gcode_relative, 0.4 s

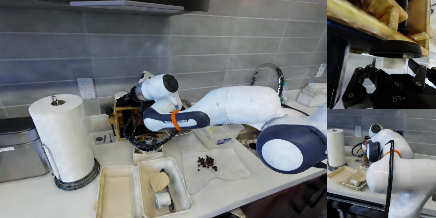R 967 212 218, 88 16 -45, -23 97 -10, 88. Camera 246 501 550, 71 -53 -46, -58 -81 3

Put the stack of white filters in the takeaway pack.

G91 G1 X0.3 Y0.1 Z0.4 A0.0 B0.0 C0.0 S87.6
